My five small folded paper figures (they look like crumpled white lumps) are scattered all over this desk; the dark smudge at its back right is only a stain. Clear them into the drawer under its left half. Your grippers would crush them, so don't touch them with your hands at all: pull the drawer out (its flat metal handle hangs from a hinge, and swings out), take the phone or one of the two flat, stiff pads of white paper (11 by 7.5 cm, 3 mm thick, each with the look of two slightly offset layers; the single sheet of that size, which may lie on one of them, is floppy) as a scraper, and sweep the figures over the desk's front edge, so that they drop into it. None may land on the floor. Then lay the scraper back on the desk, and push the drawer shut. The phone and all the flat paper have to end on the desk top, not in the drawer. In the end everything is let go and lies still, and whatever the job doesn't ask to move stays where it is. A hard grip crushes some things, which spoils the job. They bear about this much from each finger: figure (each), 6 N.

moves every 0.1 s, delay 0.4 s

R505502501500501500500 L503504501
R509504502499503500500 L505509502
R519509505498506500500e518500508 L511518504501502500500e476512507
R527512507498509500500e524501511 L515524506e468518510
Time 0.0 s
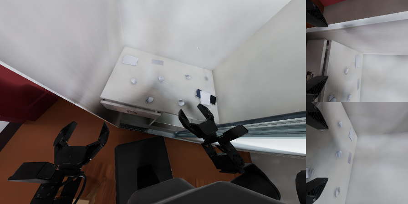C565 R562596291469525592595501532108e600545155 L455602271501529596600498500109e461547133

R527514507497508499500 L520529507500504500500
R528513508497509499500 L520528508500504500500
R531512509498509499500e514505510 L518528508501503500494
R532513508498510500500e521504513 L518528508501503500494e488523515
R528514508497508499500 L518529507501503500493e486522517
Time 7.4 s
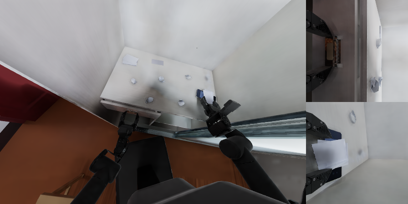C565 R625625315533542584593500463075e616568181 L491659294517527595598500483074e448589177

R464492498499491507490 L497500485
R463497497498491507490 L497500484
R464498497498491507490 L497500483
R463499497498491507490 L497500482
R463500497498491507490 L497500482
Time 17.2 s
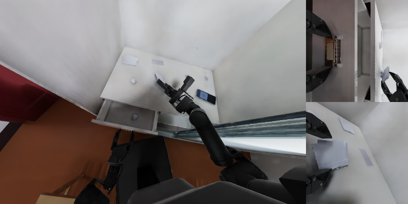C565 R536627342465545582583556504075e599590214 L485659263517527595598500483074e443580163

R468500477500491500490
R469500476500491500490
R470500475499491500490
R471500474499491500490
R472500474500491500490
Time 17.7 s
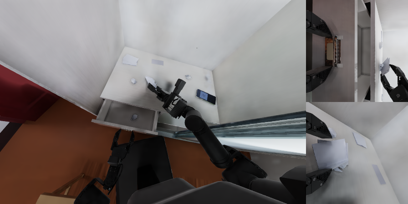C565 R520627332454545576581556516075e600590214 L485659263517527595598500483074e443580163

R473500472500491500490
R473501471500491500490
R474501470500491501490
R475501469499491501490
R477501469499491500490
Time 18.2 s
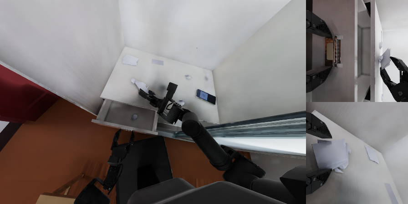C565 R506627320443545568578556528075e601590214 L485659263517527595598500483074e443580163

R477501468500490499490
R478501467500490500490
R479501466499491500490
R480501466499491500490
R481501465500491500490
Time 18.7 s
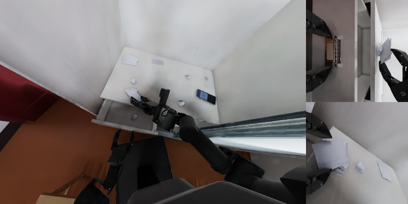C565 R494627306433545559572557539075e601590213 L485659263517527595598500483074e443580163

R487494476500493500490
R491486485499494500490
R499478506
R506474521
R511482533
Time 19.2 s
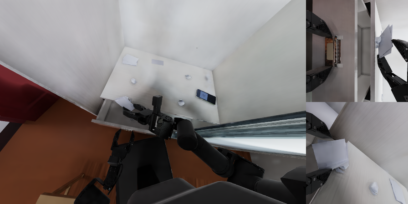C565 R484627291425545548566557550075e602589213 L485659263517527595598500483074e443580163

R511491536502501500490
R512498538
R512500537500502500490
R513500538
R512499537
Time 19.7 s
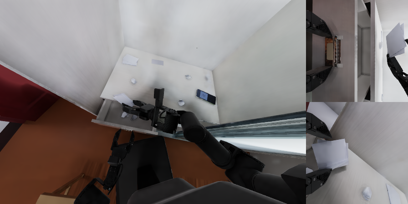C565 R485618296423546544563557552075e603589219 L485659263517527595598500483074e443580163

R512498537
R513499537
R513499537501501500490e495499519
R513499537e494499518
R511499537500502500490
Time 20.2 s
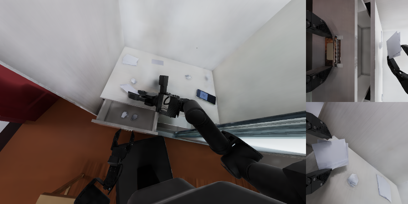C565 R490618312423546545564558551075e603589228 L485659263517527595598500483074e443580163

R511498537
R510498533
R509498529
R508499523
R504499514
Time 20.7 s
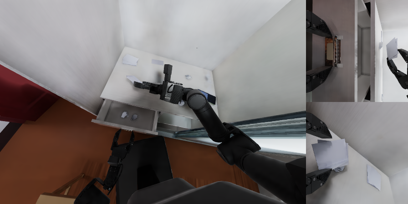C565 R497619331424546546565557550075e601588239 L485659263517527595598500483074e443580163

R503500511
R503500511
R504500511
R503500509501501500490
R503500508
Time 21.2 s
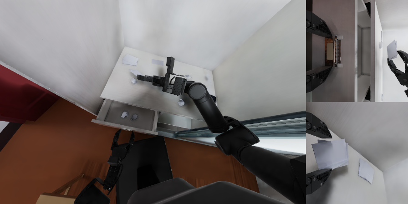C565 R501618342424545547565557550075e600586246 L485659263517527595598500483074e443580163

R502500507
R502499508
R502500508
R501500505
hold
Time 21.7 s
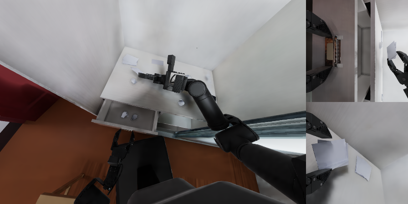C565 R502618346425545548566557550075e600585249 L485659263517527595598500483074e443580163

hold
hold
R498504496
R496508492
R491515483
